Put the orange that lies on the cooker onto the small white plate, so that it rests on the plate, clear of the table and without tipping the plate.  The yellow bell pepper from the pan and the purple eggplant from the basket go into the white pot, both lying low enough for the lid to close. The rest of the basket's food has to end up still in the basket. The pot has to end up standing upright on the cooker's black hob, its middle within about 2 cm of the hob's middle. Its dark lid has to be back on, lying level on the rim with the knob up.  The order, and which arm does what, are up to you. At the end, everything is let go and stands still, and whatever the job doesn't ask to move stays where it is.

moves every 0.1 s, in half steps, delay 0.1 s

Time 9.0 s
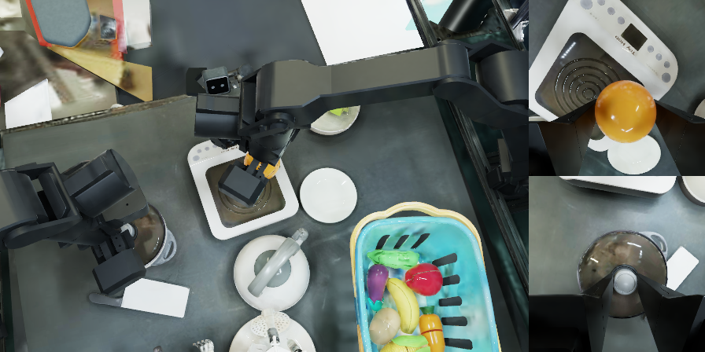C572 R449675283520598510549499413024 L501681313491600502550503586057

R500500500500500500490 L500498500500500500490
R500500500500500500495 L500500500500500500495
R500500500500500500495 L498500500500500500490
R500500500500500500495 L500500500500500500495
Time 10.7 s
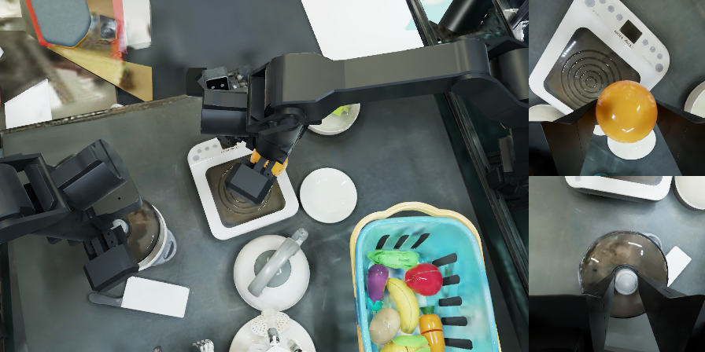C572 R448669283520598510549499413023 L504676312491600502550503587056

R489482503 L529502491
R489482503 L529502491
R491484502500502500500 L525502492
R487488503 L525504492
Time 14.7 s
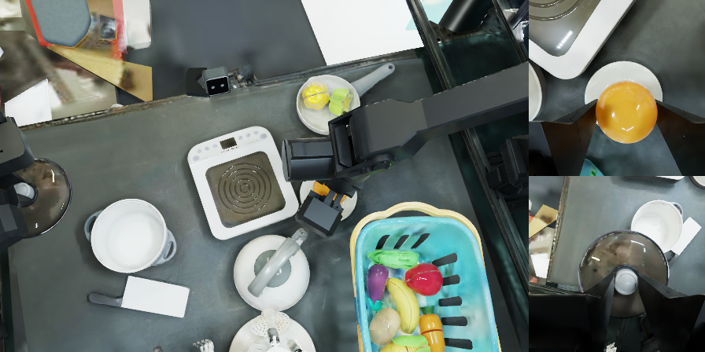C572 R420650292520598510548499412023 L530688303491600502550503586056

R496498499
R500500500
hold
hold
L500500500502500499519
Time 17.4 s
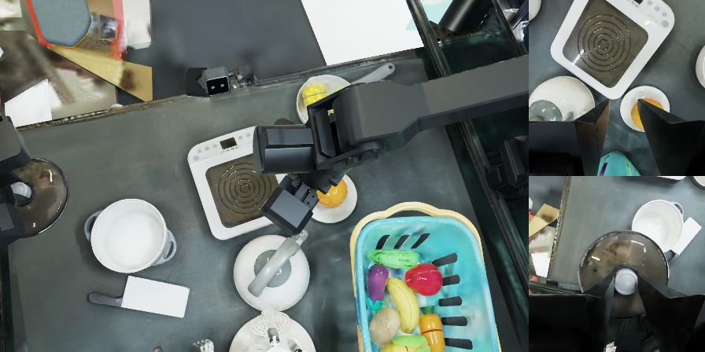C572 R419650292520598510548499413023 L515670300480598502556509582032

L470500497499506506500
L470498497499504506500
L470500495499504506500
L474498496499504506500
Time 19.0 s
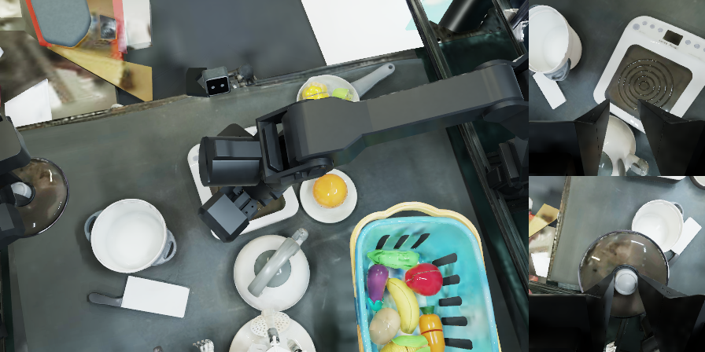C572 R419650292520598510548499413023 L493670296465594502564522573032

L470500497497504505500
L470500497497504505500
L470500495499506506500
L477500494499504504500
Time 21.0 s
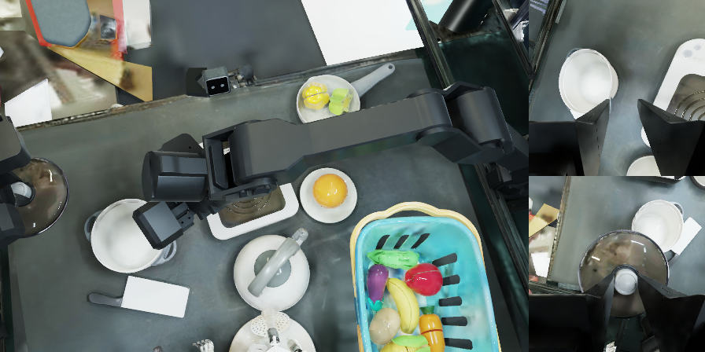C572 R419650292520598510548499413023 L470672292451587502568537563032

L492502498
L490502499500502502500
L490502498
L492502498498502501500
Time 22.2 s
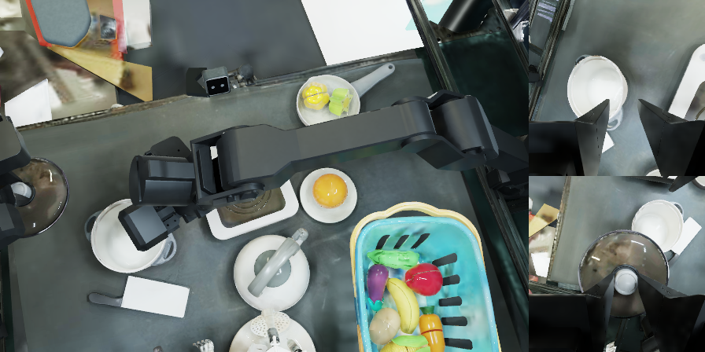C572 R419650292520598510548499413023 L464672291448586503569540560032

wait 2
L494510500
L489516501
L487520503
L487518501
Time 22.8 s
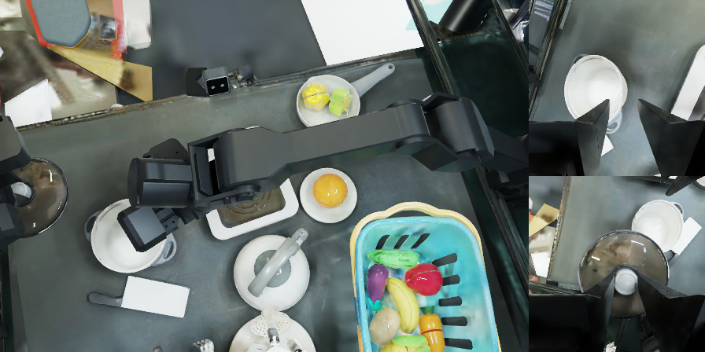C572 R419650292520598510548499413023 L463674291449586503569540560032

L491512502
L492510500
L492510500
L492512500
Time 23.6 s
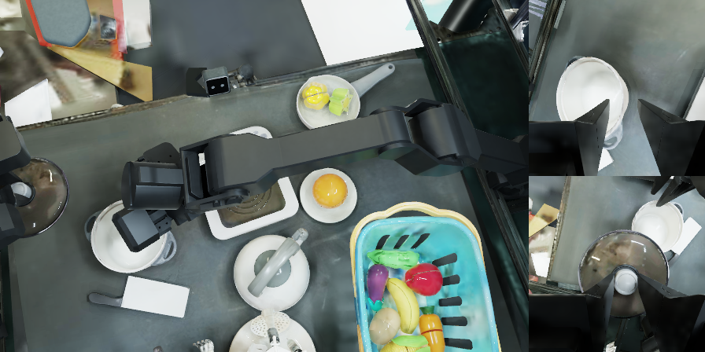C572 R419650292520598510548499413023 L460679292449586503570540560032

L494506500
L494508500
L496508501498502500500
L496508501
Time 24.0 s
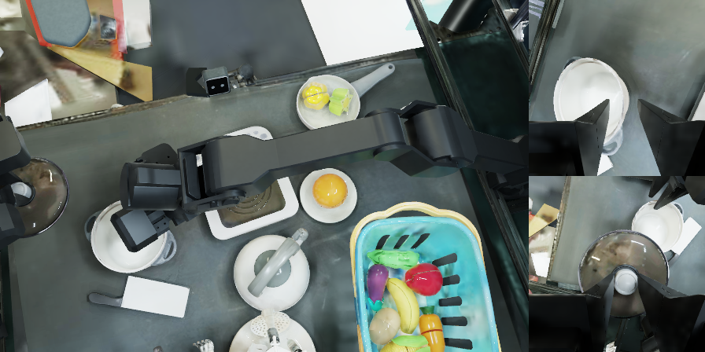C572 R419650292520598510548499413023 L459681292449586503570540560032

L494506499
L494506500
L494506500
L494506500
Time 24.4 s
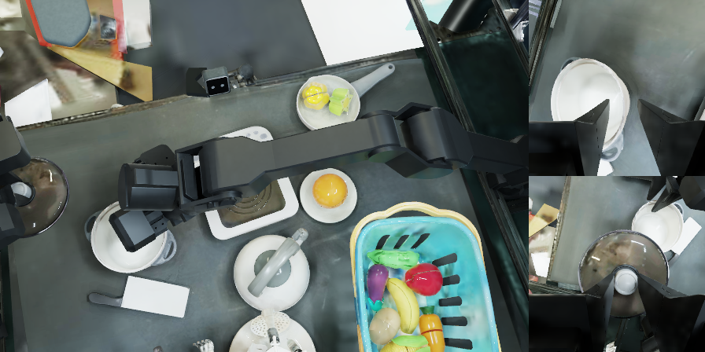C572 R419650292520598510548499413023 L458682292449586503570540559032

L496508501
L498504500500500500467
L500500498500500500467
L500500500500500500482
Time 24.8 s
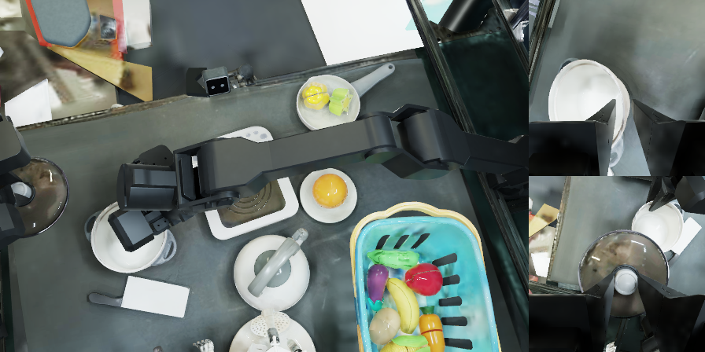C572 R419650292520598510548499413023 L457683292449586503570540559011

hold
hold
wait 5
L510480501
L518460502
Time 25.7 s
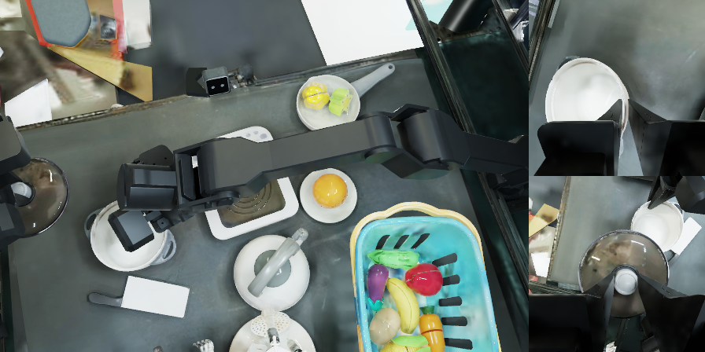C572 R419650292520598510548499413023 L458683292449586503570540559004

L526438502500498502496
L528424505
L537422516502490507496
L543420525504482509496
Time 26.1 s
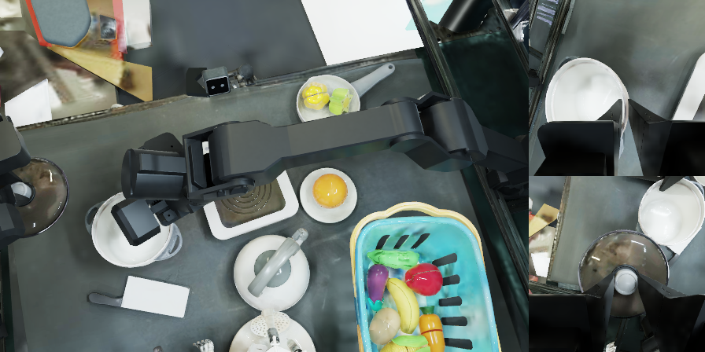C572 R419650292520598510548499413023 L463671293448585502569541560004

L537452526503480503496
L528486521505484497496
L525504517503486495496
L525504517503486495496
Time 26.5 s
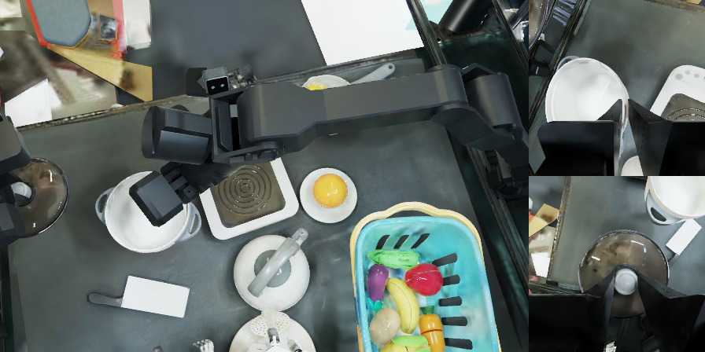C572 R419650292520598510548499413023 L469663298447585497560540569004

L523498516503486497496
L521498516502488499496
L521500516502488499496
L523502516503488497496
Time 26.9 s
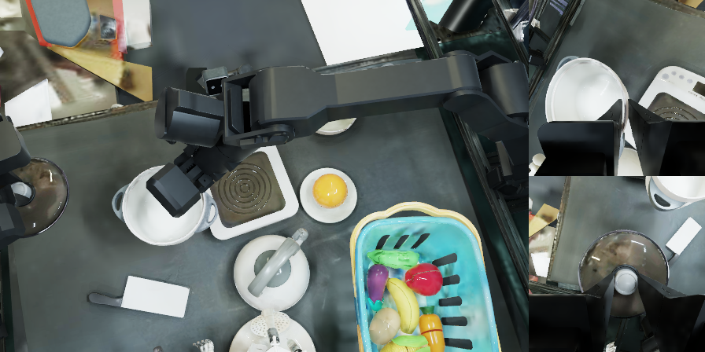C572 R419650292520598510548499413023 L474662301449586494555538574004

L525500517503488497496
L524500518503488497496
L525500517502488499496
L525500517502486499496
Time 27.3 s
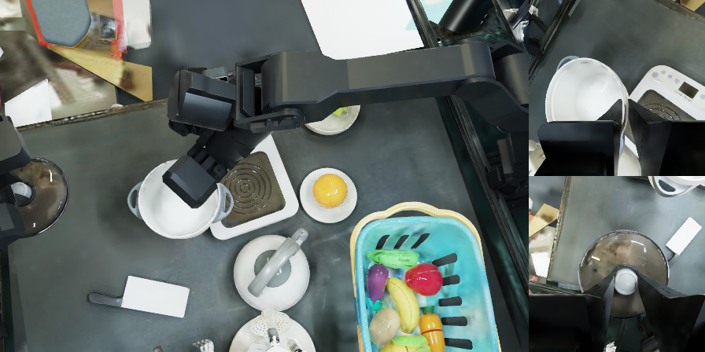C572 R419650292520598510548499413023 L478662304451587491549536579004

L516502510500492498496
L514500510500492498496
L519502513500490498496
L524502518500488498496
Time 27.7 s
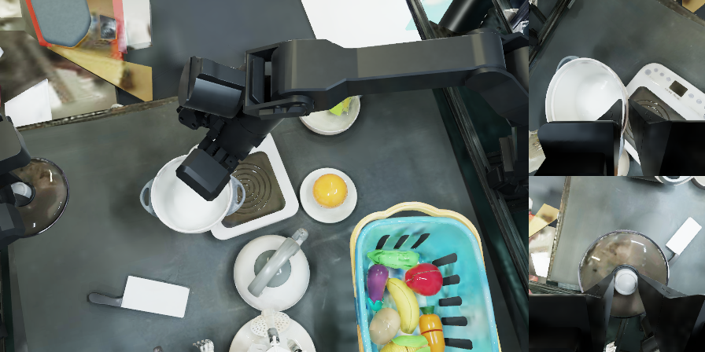C572 R419650292520598510548499413023 L482662307453587488544535582004

L524500518502488499496
L525500517502488499496
L525500517500488500496
L523502514500488500496
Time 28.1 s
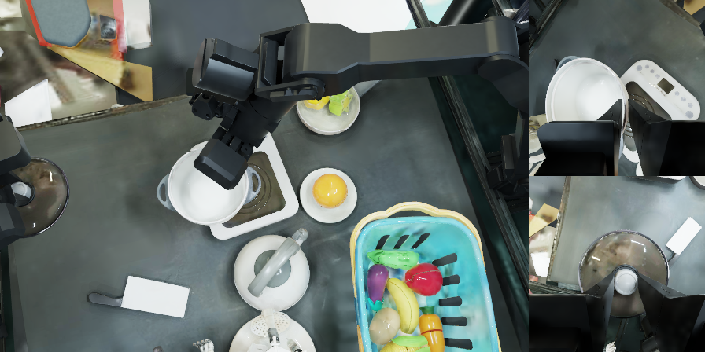C572 R419650292520598510548499413023 L487662311455588484537535586004

L521506516500490500496
L521510516500492500496
L521512516500490500496
L521514516500490500496
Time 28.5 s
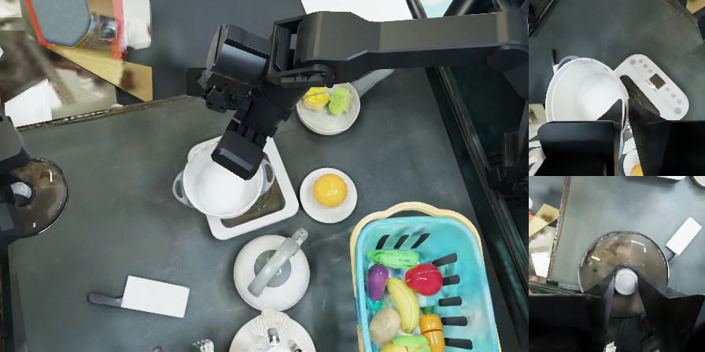C572 R419650292520598510548499413023 L491664314456588481532535588004

L519512515502492500496
L517510513501492502496
L516508512500492500496
L515508508500494500496
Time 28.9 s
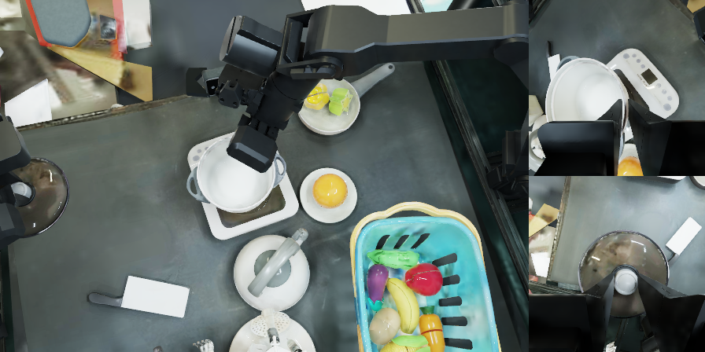C572 R419650292520598510548499413023 L494666316457588479527535590004

L509510506
L503514503
L500514500
L500512500
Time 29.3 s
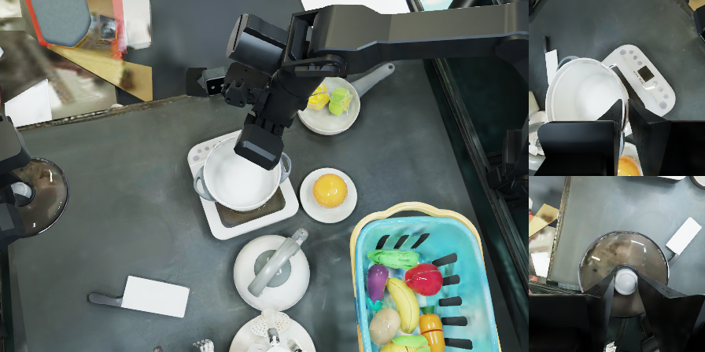C572 R419650292520598510548499413023 L496668318457588478524535590004

L500512500
L502512500500498500496
L502510500
L502510500
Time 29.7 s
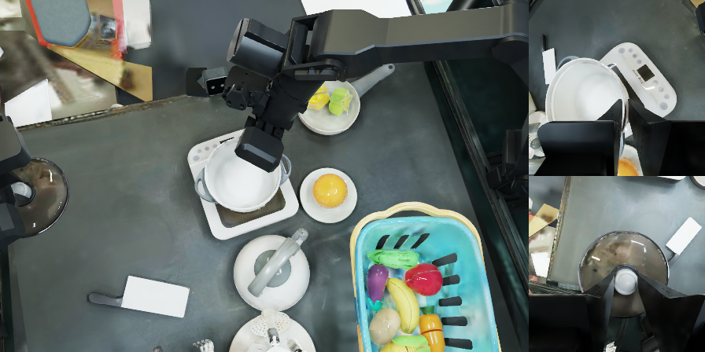C572 R419650292520598510548499413023 L496670318457587477524535590004

L502512500
L500508500
L500510500
L500508500
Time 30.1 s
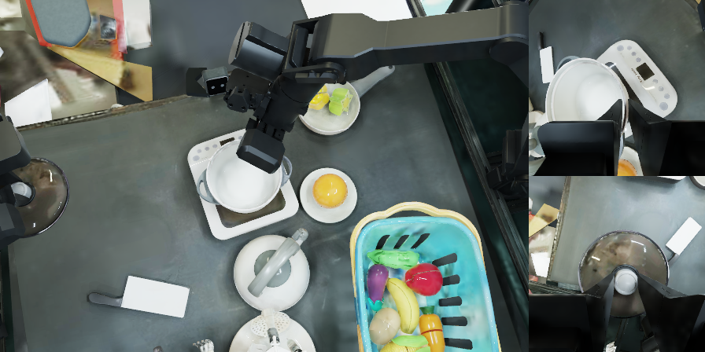C572 R419650292520598510548499413023 L497672318457587477524535591004

L500510500
L502512500
L500510500
L500506500
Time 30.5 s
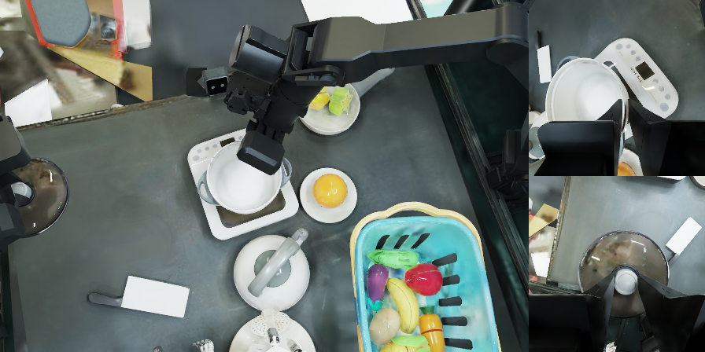C572 R419650292520598510548499413023 L497673318457587477524535591004

hold
hold
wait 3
L500502500500500500521
L500500500500500500521
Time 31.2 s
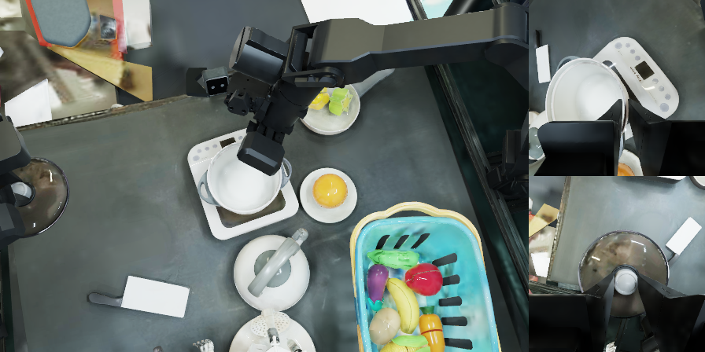C572 R419650292520598510548499413023 L497674318457587477524535591005

L500500500500500500518
hold
hold
hold
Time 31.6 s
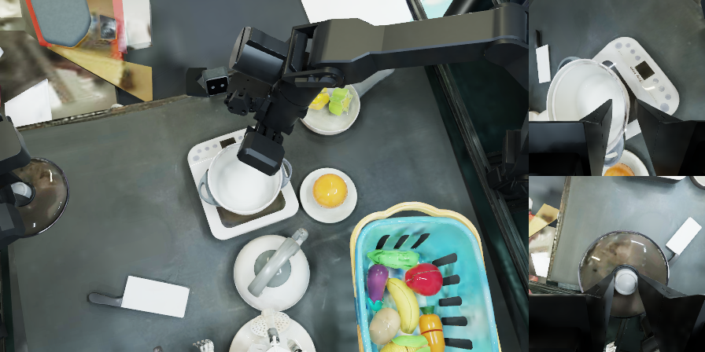C572 R419650292520598510548499413023 L497674318457587477524535591026

hold
L509484506
L520468511502498500500
L525470515507496504532
L525484515511494507532
L525494515513494507520
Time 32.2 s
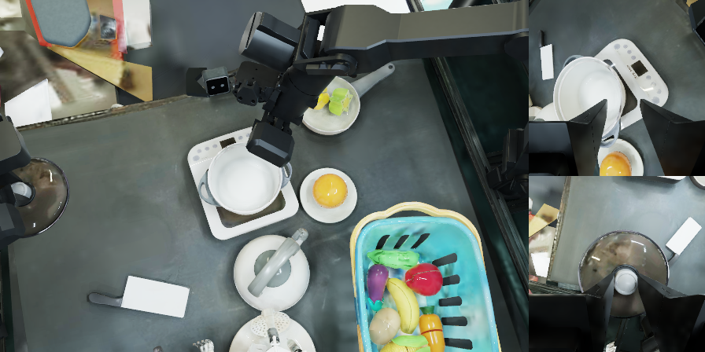C572 R419650292520598510548499413023 L500670320456587478522534591038

L525494517513494507500
L521492516511496507500
L523498516513496507500
L523504516516494510500
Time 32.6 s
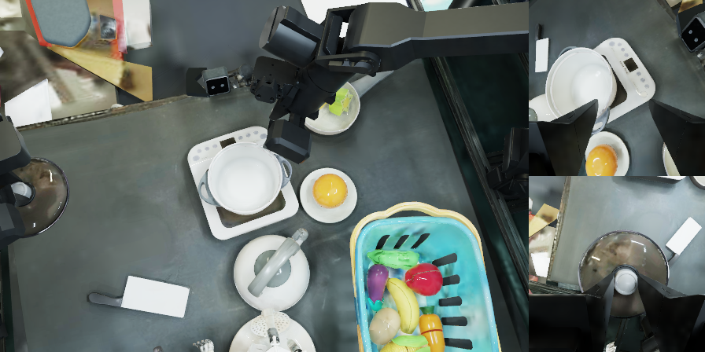C572 R419650292520598510548499413023 L505668323452586483516527595059

L524508518518494509500
L522508518516494508500
L523506516516494508500
L523506516516494508500
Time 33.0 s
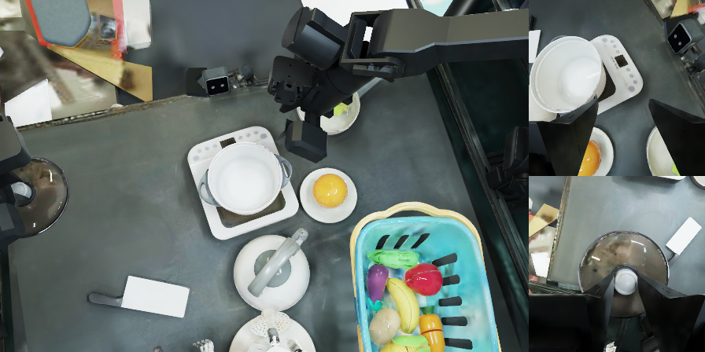C572 R419650292520598510548499413023 L509669326448585490511518598059

L524506518519494507500
L524506518519494507500
L525508517517496506500
L525506517517496506500
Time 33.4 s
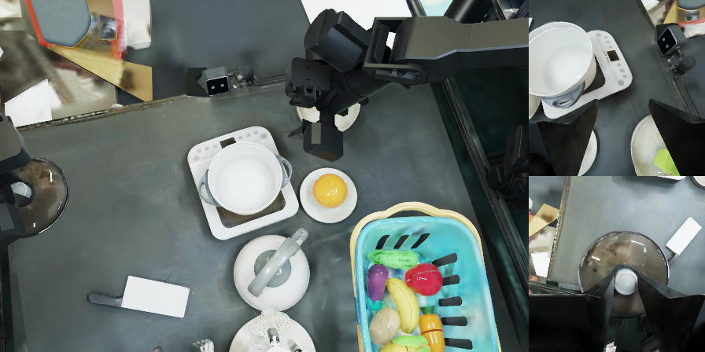C572 R419650292520598510548499413023 L514670330443582498505505600059

L524506518519496507500
L524508518519496505500
L514504512512498503500
L516504510512498503500
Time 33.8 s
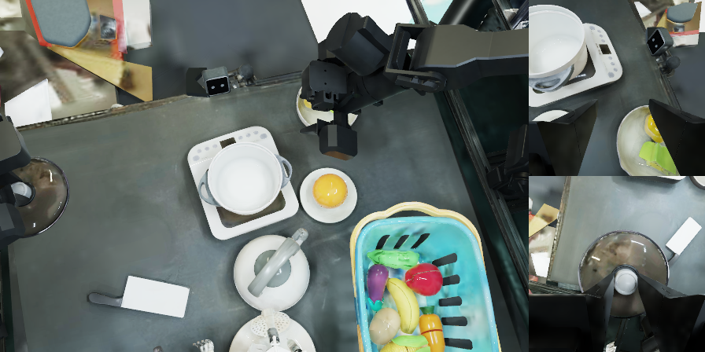C572 R419650292520598510548499413023 L518672333440580506502494600059

L521504514516496504500
L525506517517496504500
L524508518517498504500
L516504512512498503500
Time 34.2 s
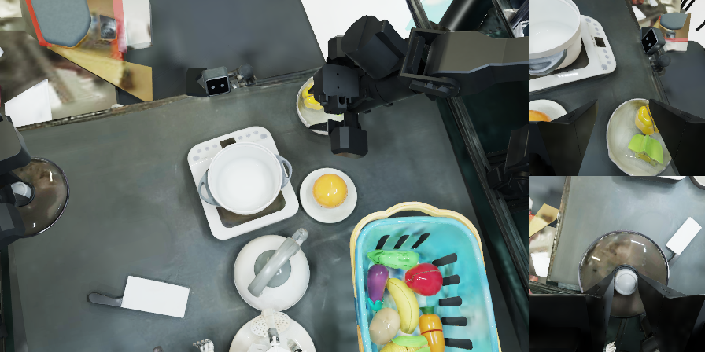C572 R419650292520598510548499413023 L522672335438577512499484599059

L514504510512498503500
L516504512514498503500
L517506513514498501500
L516504512514500501500
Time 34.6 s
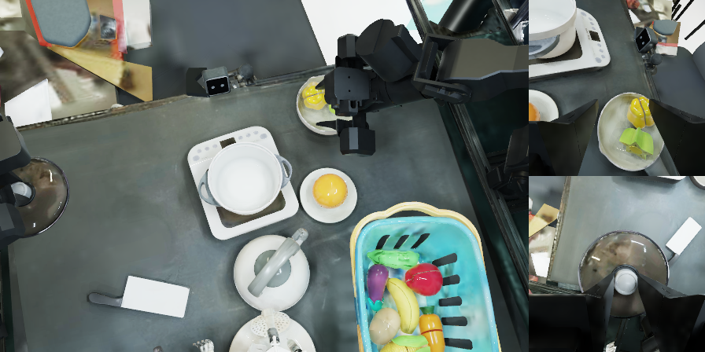C572 R419650292520598510548499413023 L526673338436574518498476597059

L514502510512500503500
L513502507510498502500
L511502507508498502500
L511504507506500500500
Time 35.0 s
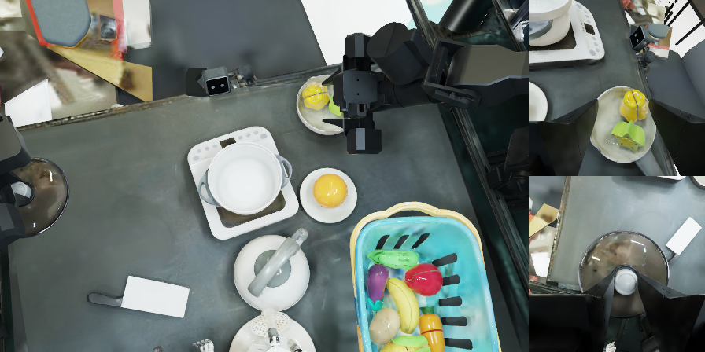C572 R419650292520598510548499413023 L528674340434572523498468595059

L509502506506500500500
L509502506508500500500
L509502506508500502500
L509502506
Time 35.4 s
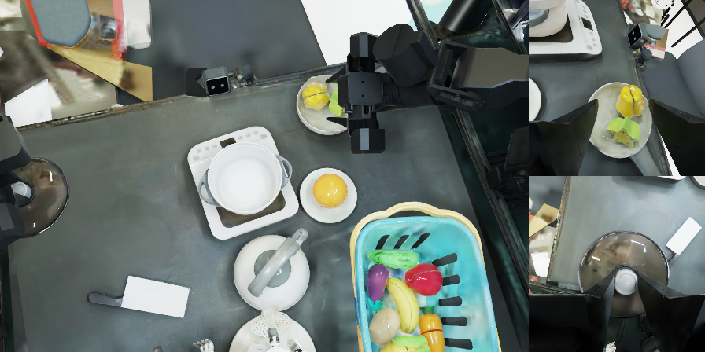C572 R419650292520598510548499413023 L530674341434571526498464593059

L509502506504500501500
L507502506506500500500
L507502504506500500500
L507504504506500500500
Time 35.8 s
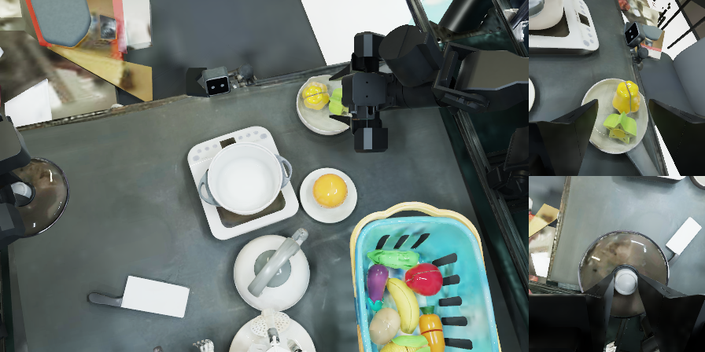C572 R419650292520598510548499413023 L531675342434569528498461592059

L509502506506500501500
L507502504506498501500
L507502504506500500500
L507500504506500500500
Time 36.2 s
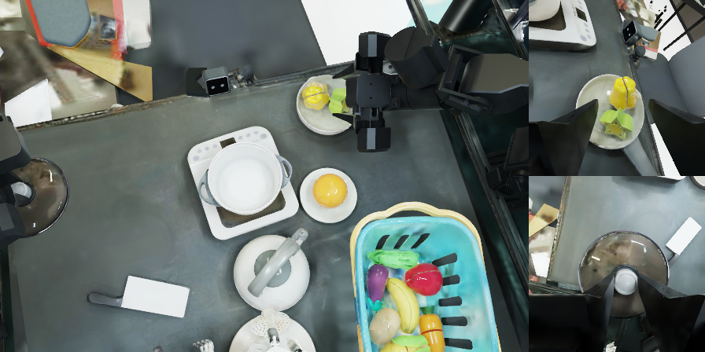C572 R419650292520598510548499413023 L533675343433568531498457590059

L505502503
hold
hold
hold
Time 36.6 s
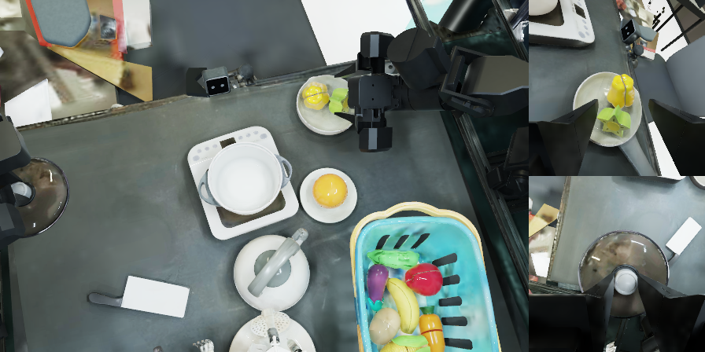C572 R419650292520598510548499413023 L534675344433567532498455589059

hold
L493508502
L486514507
L482516508
L483514508
L486510507
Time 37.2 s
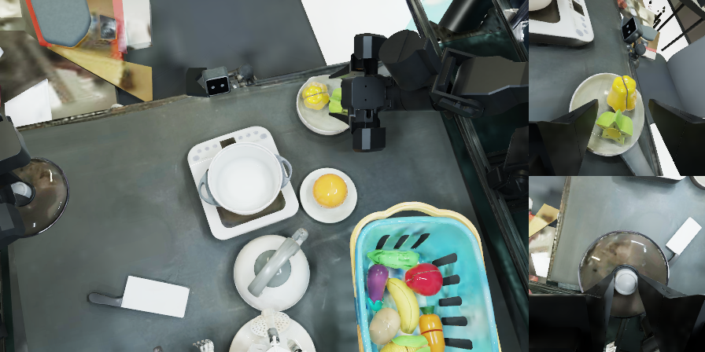C572 R419650292520598510548499413023 L531678345433567532498455589059

L488510505
L488510505
L488508505
L490510506
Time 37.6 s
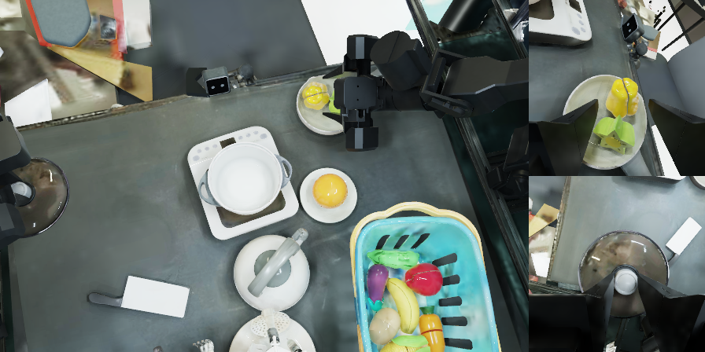C572 R419650292520598510548499413023 L529680346433567532498455589059

L490508506
L493508504
L493506504
L493506502
